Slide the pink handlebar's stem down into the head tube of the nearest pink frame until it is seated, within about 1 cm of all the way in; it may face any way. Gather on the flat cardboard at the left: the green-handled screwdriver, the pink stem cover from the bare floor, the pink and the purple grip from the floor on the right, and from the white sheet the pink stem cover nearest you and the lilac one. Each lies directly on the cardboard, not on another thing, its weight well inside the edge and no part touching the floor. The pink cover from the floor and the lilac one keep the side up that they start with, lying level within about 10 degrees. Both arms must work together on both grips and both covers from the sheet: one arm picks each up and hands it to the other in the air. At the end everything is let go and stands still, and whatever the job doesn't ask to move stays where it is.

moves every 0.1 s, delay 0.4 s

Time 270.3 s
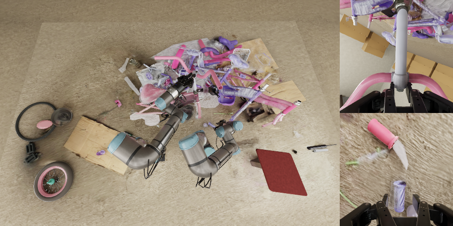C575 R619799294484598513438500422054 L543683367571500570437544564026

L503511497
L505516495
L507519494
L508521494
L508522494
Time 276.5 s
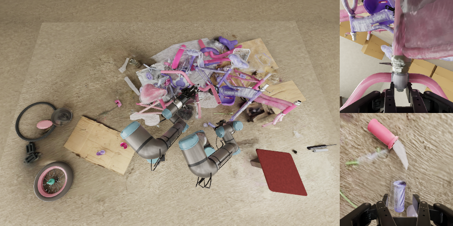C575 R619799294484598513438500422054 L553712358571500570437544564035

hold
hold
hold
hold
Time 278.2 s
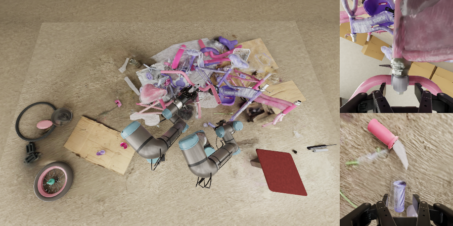C575 R619799294484598513438500422054 L553713358572501570437543564061

L475504480506509531500
L470506475507511533500
L466508469507513535500
L462510463506515535500
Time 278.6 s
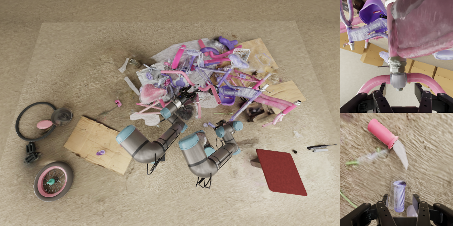C575 R619799294484598513438500422054 L551712357573511568433530567061

L459512457506517534500
L457514451505518533500
L456515447505519531500
L457516444504520528500
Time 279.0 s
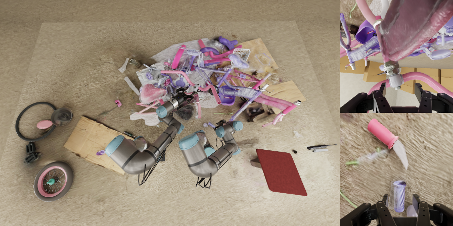C575 R619799294484598513438500422054 L543714351573528562434507575061

L458516443503520525500
L461516444503519521500
L465515447502518518500
L470513453501516515500
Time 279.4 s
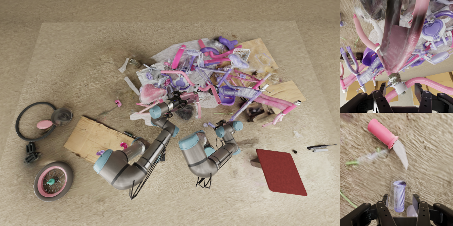C575 R619799294484598513438500422054 L533717339572545553447486584061

L476511461501513511500
L482508471501509508500
L489505481500506505500
L493503489500503503500
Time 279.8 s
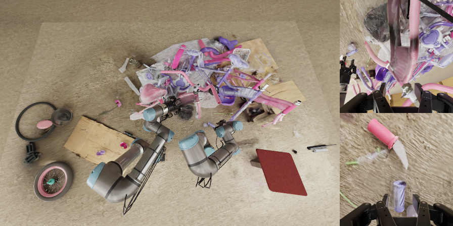C575 R619799294484598513438500422054 L524720326570557543464476590061

L497502494
L498501498
hold
hold
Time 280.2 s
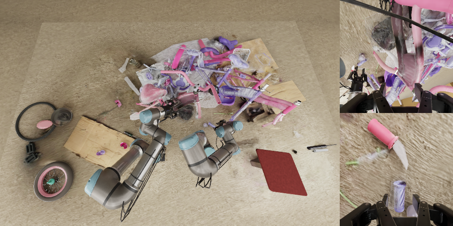C575 R619799294484598513438500422054 L520722319570561538473474593061

hold
L497502500
L488507500499500503500
L475514500498499506500
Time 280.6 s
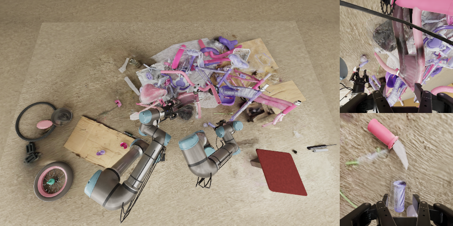C575 R619799294484598513438500422054 L520722319569562537474474593061

L458523497496499511500
L442530493493499514500
L429536487491499516500
L419539478488499516500
L414540467486500516500
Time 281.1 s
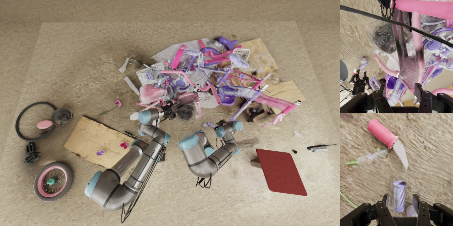C575 R619799294484598513438500422054 L516725319567564537474474593061

L414538457484500514500
L418535448483501512500
L426530442483501508500
L436525440484501505500
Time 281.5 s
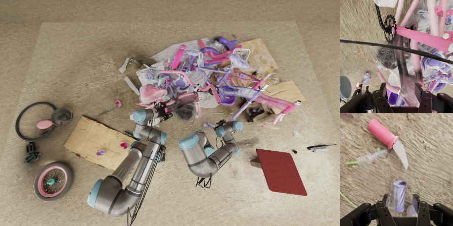C575 R619799294484598513438500422054 L498734316557576532476478595061

L448519442486501503500
L461514449488501501500
L473509461491501500500
L484505474494501500500
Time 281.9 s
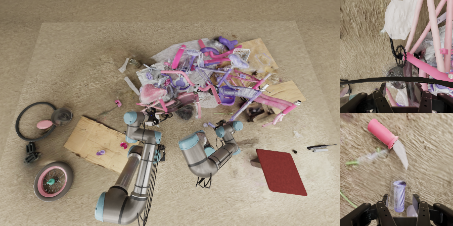C575 R619799294484598513438500422054 L478743303549585520479490597061

L491502485497500500500
L496500493
L498500497
hold
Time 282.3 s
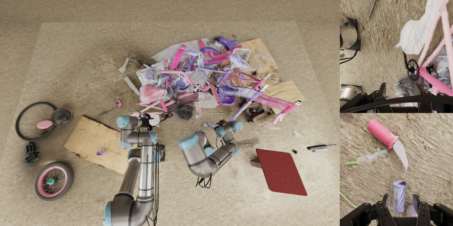C575 R619799294484598513438500422054 L469746292549587511480499598061

hold
hold
hold
R501508500
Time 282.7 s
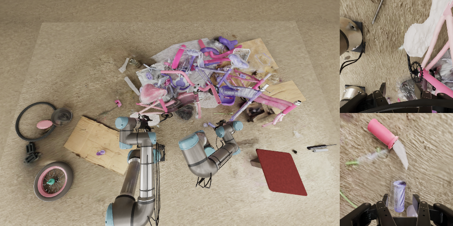C575 R619799294484598513438500422054 L468746290549587510479500598061

R501523500
R501539499500499500500
R499542499
R499534499
R499523499
R499513499
R499506499
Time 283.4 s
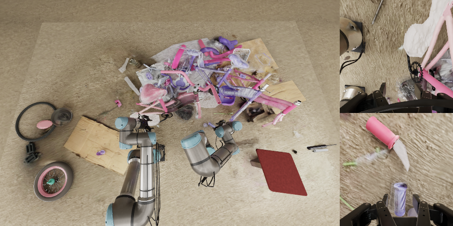C575 R620805294484598513438500422054 L468746290549587511479500598061

R499503499
hold
R500501500500499501460
R500500500500499501460
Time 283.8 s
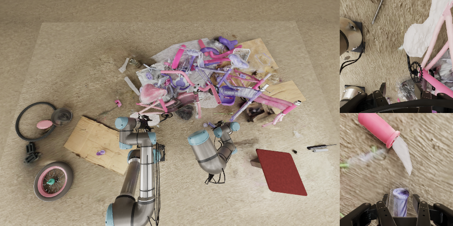C575 R619810294484598513438500421054 L468746290549587511479500598061

R500500500500499500460
hold
R501499501500500500461
R501499500500500500472
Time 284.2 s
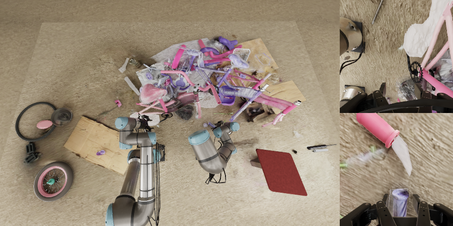C575 R619811294484598512439500421054 L468746290549587511479500598061

R501499500500500500472
R500500500500500500472
hold
hold
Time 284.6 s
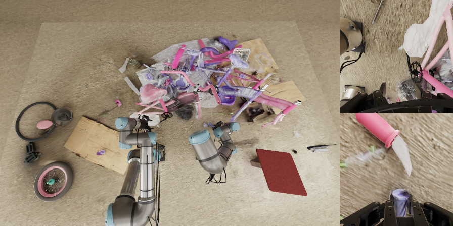C575 R619811294484598512439500421028 L468746290549587511479500598061

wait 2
R500494500
R500488500
R499482500
R500479500
R500477500
R500476500
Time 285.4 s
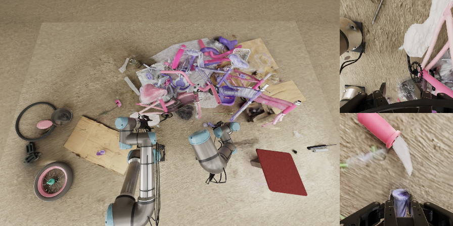C575 R619810294484598512439500421028 L468746290549587510479500598061

R500476500
R500476500
R500482500
R500487500
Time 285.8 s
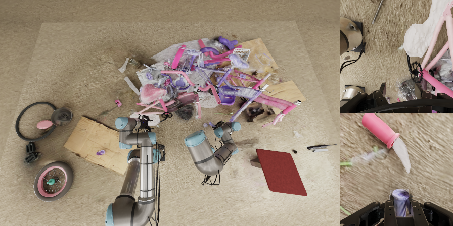C575 R619805294484598512439500421028 L468746290549587510479500598061

R500493500
R500496500
R500498500
hold
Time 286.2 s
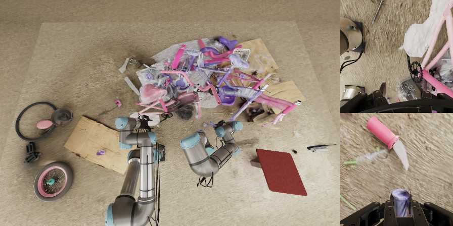C575 R619800294484598512439500421028 L468746290549587510479500598061

hold
hold
hold
hold
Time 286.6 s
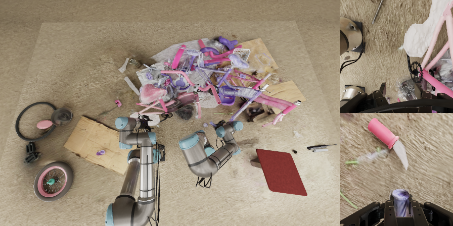C575 R619799294484598512439500421028 L468746290549587510479500598061

R495498502500499500490
R481494507499495500490
R461486513498489499490
R438479517497482498490
R416471516497476497490
R401466511496472497490
R393464502497470496490
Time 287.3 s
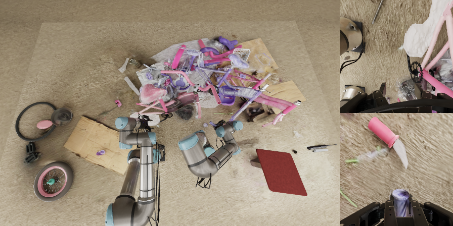C575 R617798295483598512441499419028 L468746290549587510479500598061

R396465492497471496490
R408469485498474496490
R430476483498480497490
R454484486499487498490
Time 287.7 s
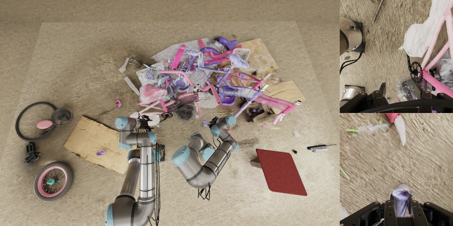C575 R597791299484599505458498409028 L468746290549587510479500598061

R473491491499492499490
R486495495500496499490
R493498498
R497499499
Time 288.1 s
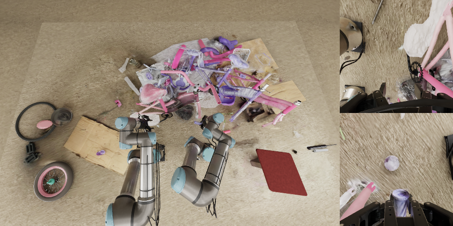C575 R576784296486599500477497403028 L468746290549587510479500598061

hold
hold
hold
R499499501
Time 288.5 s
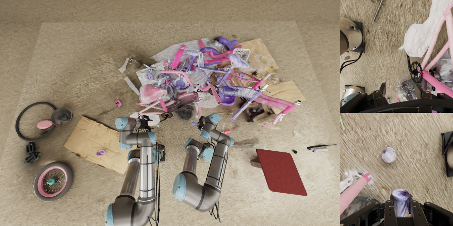C575 R572783295487599500481497402028 L468746290549587510479500598061

R493495505500498500490
R485490510500497500490
R473483517501494501490
R459477522501492501490
R444471527501490501490
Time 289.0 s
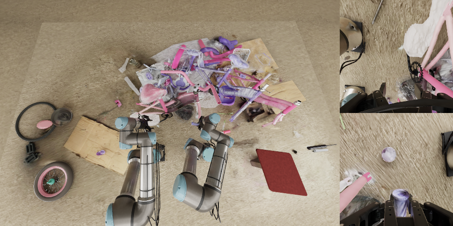C575 R572783295487599500481498402028 L468746290549587510479500598061

R429467528502489501490
R413465527502487502490
R399464523502486502490
R386464516502486503490
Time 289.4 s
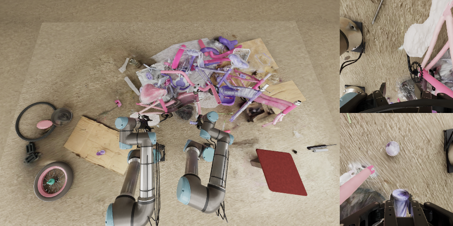C575 R565778299487599500486498401028 L468746290549587510479500598061

R375466506501485503490
R402474501501489503490
R398477491500489503490
R397479482500489503490
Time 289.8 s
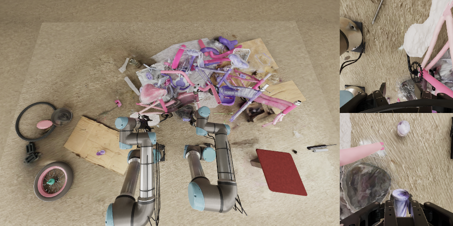C575 R544770306486599500497500400028 L468746290549587510479500598061

R391480473499488504490
R391481466499488504490
R399484462499489503490
R415488464499491503490
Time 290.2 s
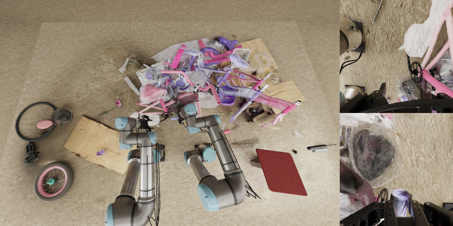C575 R519763306483599499507501400028 L468746290549587510479500598061

R437492470499494502490
R459495480499496501490
R477497488
R488499494
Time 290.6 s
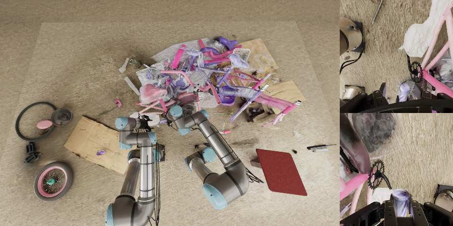C575 R493759298481598497517500401028 L468746290549587510479500598061

R494500497
R497500499
hold
hold
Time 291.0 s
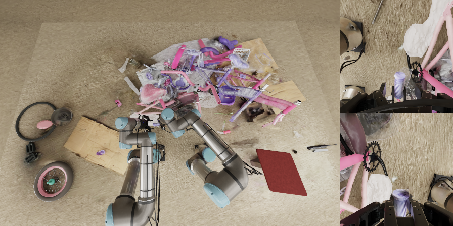C575 R484757293480598496520500402028 L468746290549587510479500598061

hold
hold
hold
hold
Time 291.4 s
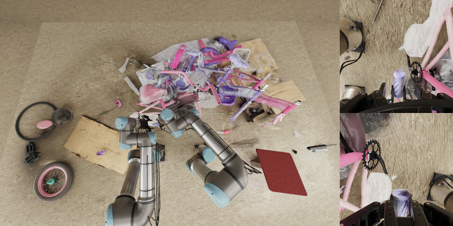C575 R483757293480598495520500402028 L468746290549587511479500598061

L506511502
L516533504
L522544504
L520539503
L514528502
L508517501
L504509500
L502504500
L501502500
